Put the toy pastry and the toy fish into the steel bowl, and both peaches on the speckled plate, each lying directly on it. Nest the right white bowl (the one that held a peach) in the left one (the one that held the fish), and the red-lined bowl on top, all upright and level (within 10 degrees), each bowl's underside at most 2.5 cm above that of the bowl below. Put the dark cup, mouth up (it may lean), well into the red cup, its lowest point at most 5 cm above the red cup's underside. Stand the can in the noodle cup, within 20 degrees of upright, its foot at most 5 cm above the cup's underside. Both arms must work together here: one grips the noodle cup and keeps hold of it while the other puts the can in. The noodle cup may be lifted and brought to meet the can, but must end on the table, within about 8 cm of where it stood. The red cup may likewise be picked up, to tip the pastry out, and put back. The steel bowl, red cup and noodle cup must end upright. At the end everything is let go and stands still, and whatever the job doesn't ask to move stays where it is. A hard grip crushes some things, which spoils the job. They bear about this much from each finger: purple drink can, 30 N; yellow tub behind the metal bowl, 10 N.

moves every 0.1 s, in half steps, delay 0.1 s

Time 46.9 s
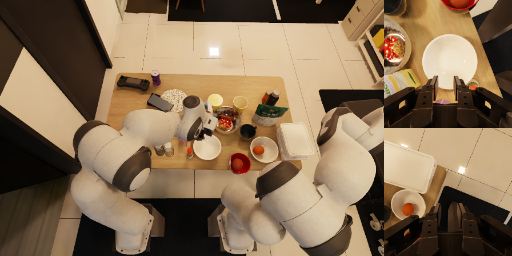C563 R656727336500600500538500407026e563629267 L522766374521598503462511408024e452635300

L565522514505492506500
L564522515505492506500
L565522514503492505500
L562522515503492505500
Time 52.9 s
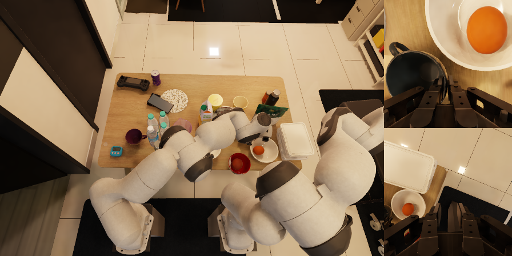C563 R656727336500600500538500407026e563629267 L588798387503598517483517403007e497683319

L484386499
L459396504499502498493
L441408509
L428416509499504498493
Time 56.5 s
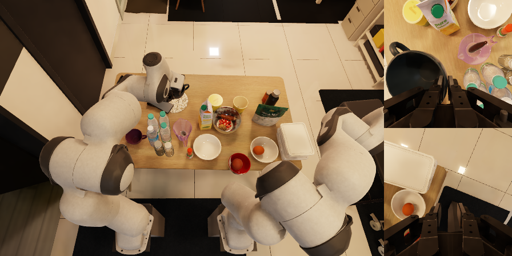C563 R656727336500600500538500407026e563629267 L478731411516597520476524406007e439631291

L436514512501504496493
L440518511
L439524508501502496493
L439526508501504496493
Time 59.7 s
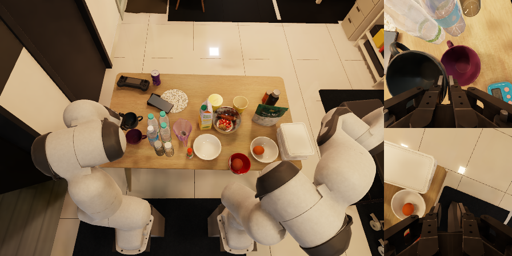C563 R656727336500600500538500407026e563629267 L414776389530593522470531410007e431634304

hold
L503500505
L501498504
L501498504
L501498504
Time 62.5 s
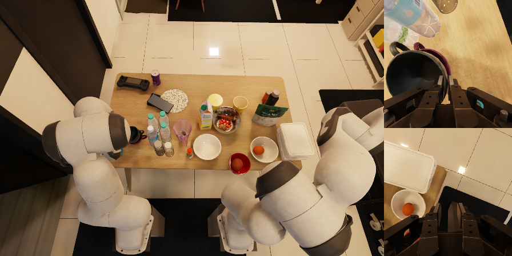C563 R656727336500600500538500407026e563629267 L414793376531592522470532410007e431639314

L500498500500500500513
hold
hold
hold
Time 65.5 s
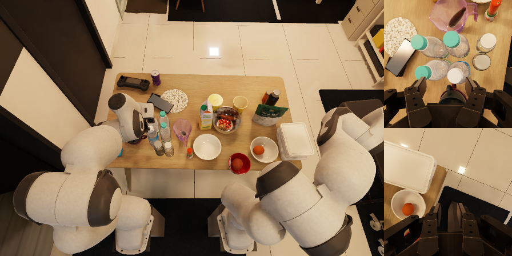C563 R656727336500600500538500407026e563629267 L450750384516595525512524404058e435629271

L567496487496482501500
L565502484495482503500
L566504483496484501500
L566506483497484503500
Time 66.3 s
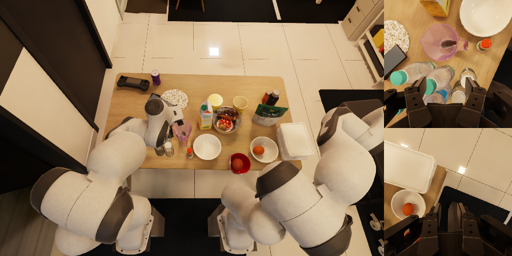C563 R656727336500600500538500407026e563629267 L477751377508597524534520408058e443629269

L567518481496486501500
L565520480498486501500
L564520482498488501500
L564522482498488501500
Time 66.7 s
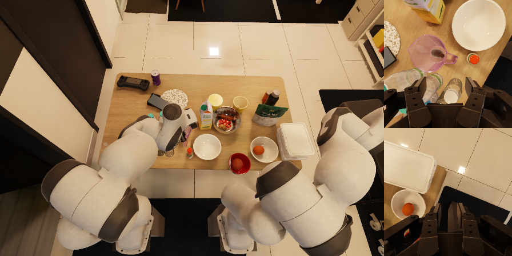C563 R656727336500600500538500407026e563629267 L491754372504597523542519411058e446630272

L566522483496488501500
L565522480498488501500
L565522480498488501500
L563524479498488501500
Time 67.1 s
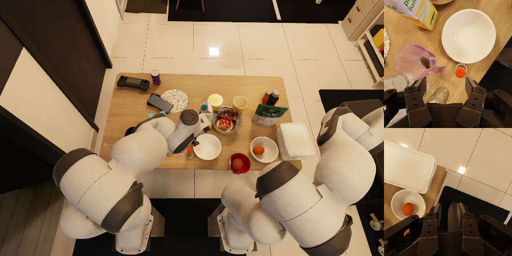C563 R656727336500600500538500407026e563629267 L504758368502598521550518415058e449630278

L565524480496490501500
L564524482496490501500
L564524482496488501500
L564524482498488501500
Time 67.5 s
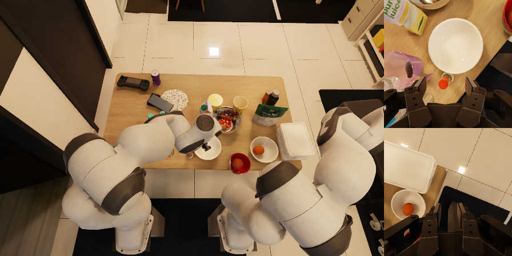C563 R656727336500600500538500407026e563629267 L516763363500598520556516419058e449632289

L564524482498490501500
L565526480498490501500
L565526480498490501500
L564528482498490501500
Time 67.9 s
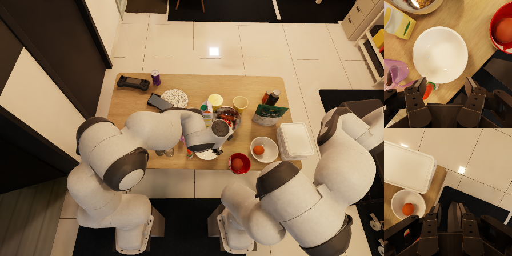C563 R656727336500600500538500407026e563629267 L529768359498598518562515423058e450635302

L562526481498490501500
L562528483498492501500
L562528483497492503500
L564530484497490503500
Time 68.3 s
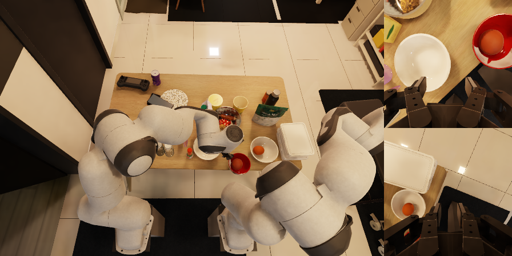C563 R656727336500600500538500407026e563629267 L542773355496599516567515427058e456641312

L564530482499490502500
L564528484499492502500
L562530481498492501500
L564530484497490503500
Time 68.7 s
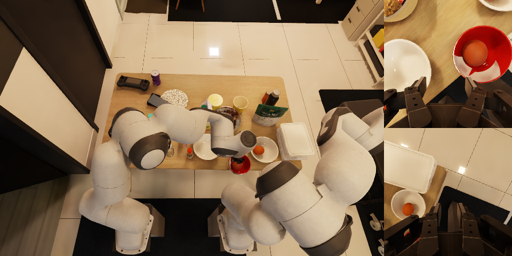C563 R656727336500600500538500407026e563629267 L555778350495599515571514432058e464648318

L561530485499492504500
L536520490
L531516493499496502500
L526516496498494501500
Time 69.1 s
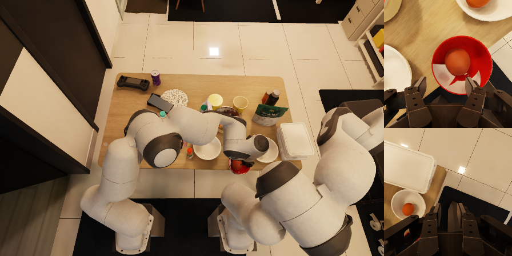C563 R656727336500600500538500407026e563629267 L565782347493599514574515435058e472656321

L536520490
L529518488498496501500
L511518497
L499522504
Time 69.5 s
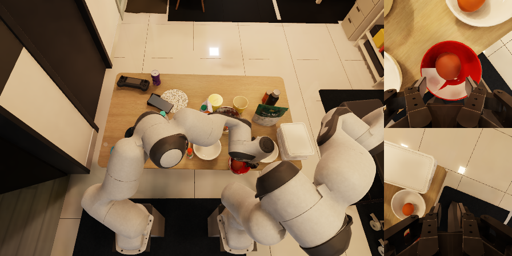C563 R656727336500600500538500407026e563629267 L571784346493599513576514437058e476659322

L499526502
L502524501
L502518501
L499520502
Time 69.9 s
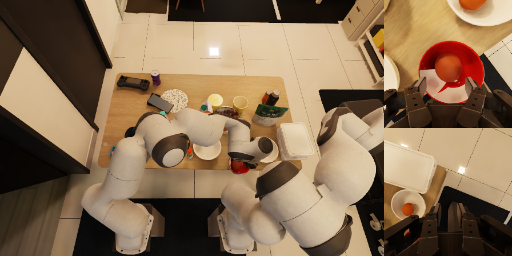C563 R656727336500600500538500407026e563629267 L571788346493599513577514437058e477661323

L502520501
L502516501
L502508499
L500504500
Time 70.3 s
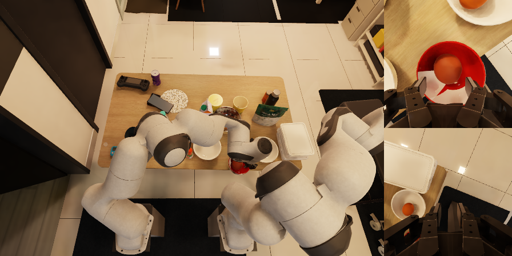C563 R656727336500600500538500407026e563629267 L571790346493599512577514437058e478662324

L498506499
L498504499
hold
hold
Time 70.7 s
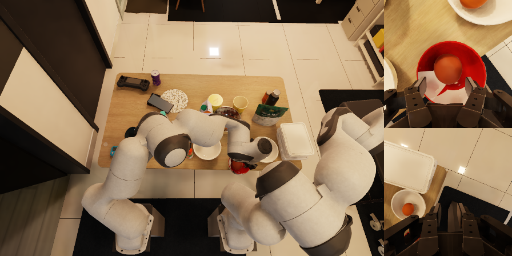C563 R656727336500600500538500407026e563629267 L571790346492599513577514437058e478662324

hold
L500504500501492498500
L502508501501482496500
L502516501502474492500
L502520501502472492500
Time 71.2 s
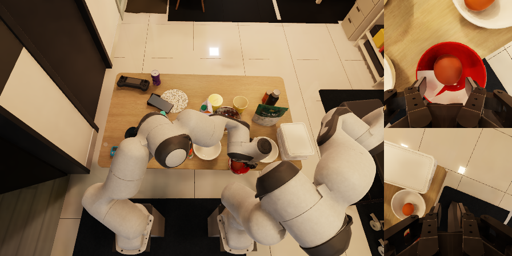C563 R656727336500600500538500407026e563629267 L571791346493599512582513445058e479663324

L501528502502474492500
L501532504502478494500
L501536504501488496500
L501532504
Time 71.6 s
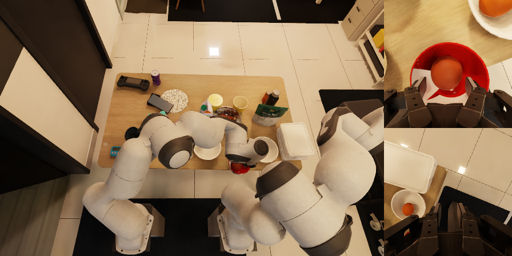C563 R656727336500600500538500407026e563629267 L571797347495599512591510460058e481664324

L501524504
L501518504
L501516502
L501516502
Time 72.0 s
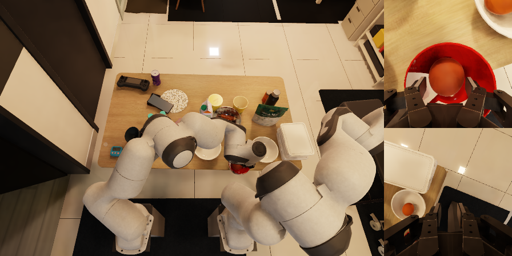C563 R656727336500600500538500407026e563629267 L571802348495599512591509460058e483667325

L501516502
L501514502
L501512502
L501512502
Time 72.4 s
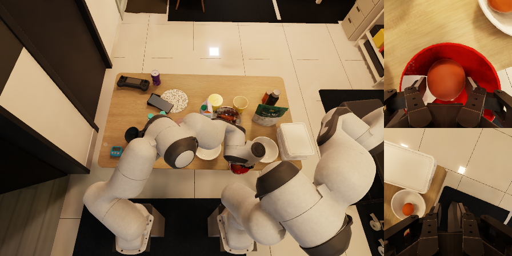C563 R656727336500600500538500407026e563629267 L571805348495599512591509460058e484669325

L499506502501500498460
L500502500501500498460
L500500500500500500460
L498502499500500500460
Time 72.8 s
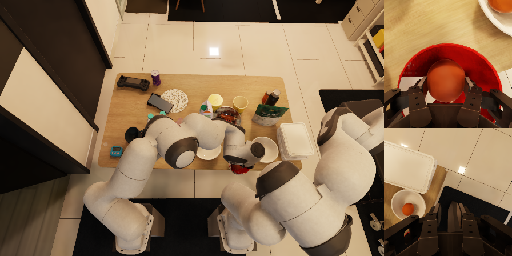C563 R656727336500600500538500407026e563629267 L571806348496599513591509460051e484670325

L498502499500500500460
L498502499500500500460
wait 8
L499470496
L502438492
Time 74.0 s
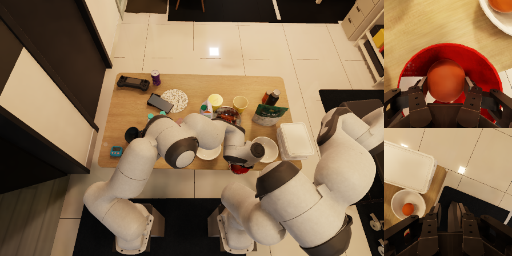C563 R656727336500600500538500407026e563629267 L571806348496599513591509461051e483669325

L491402495
L481392500
L459424512
L449454522498502499490
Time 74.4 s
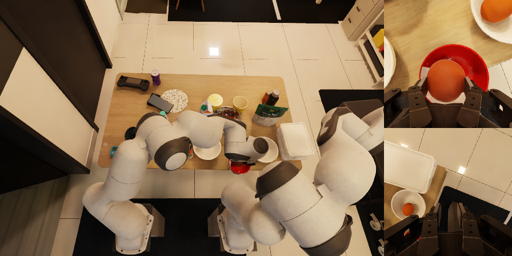C563 R656727336500600500538500407026e563629267 L569789348496599513592509461051e477659321

L443472529
L445468529499504498490
L445466529
L447468530500504500490
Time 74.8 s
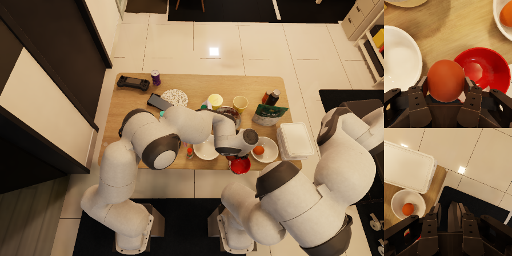C563 R656727336500600500538500407026e563629267 L557783354496599513591509459051e469651319

L446470532
L448470532
L446470532498504499490
L448470534
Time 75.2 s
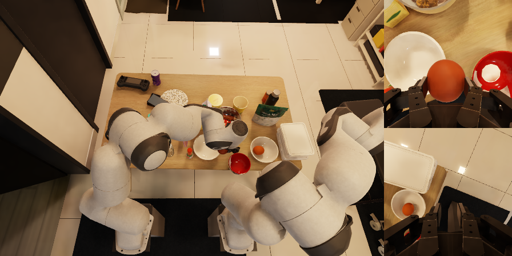C563 R656727336500600500538500407026e563629267 L546778362496599513590509458051e462646316

L449472537
L449472537501504498490
L450474535
L449474537
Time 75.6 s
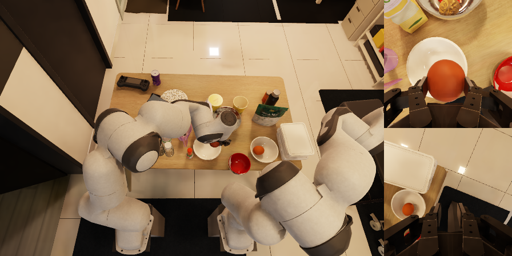C563 R656727336500600500538500407026e563629267 L535773370496599513589509456051e456642314

L450476539500504500490
L452478540
L452480542500504500490
L453480544
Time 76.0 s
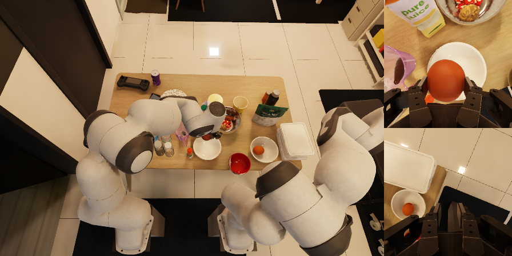C563 R656727336500600500538500407026e563629267 L524769378497599513589509455051e451639311

L454480547500504500490
L456482547
L455484551500504500490
L455486551
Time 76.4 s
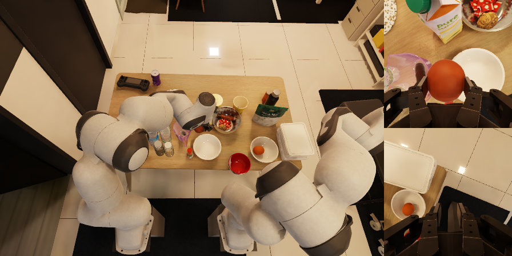C563 R656727336500600500538500407026e563629267 L514767388497599513588509453051e447639311

L459488552500504500490
L463492553
L466496557498504499490
L463496558498506499490
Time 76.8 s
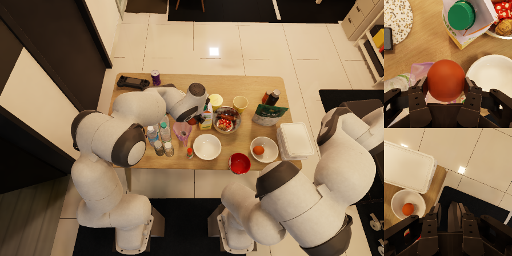C563 R656727336500600500538500407026e563629267 L504765399497599513587509451051e444640314

L465498560
L467500559
L473504561500504500490
L472506563
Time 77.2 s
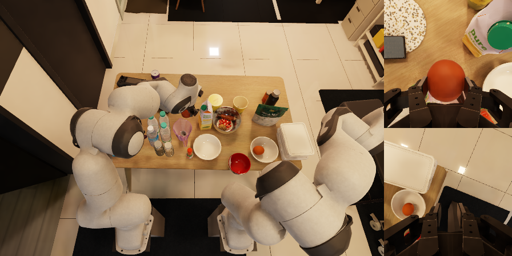C563 R656727336500600500538500407026e563629267 L497766411498599513586509449051e442643320

L474508563500504500490
L476512566500506500490
L480514565
L480516565
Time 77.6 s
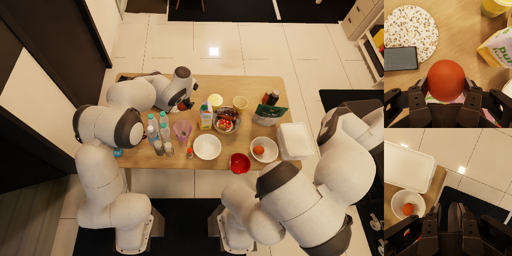C563 R656727336500600500538500407026e563629267 L491769424498599513584509447051e440649327

L482516566500504500490
L486518567
L488522565500504500490
L491524562
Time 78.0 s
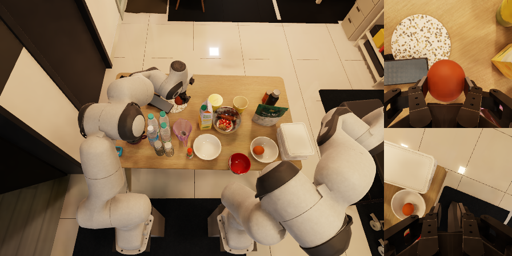C563 R656727336500600500538500407026e563629267 L486774436499599513583508445051e439656335

L496512541
L498508535499504502490
L500508534
L498512539
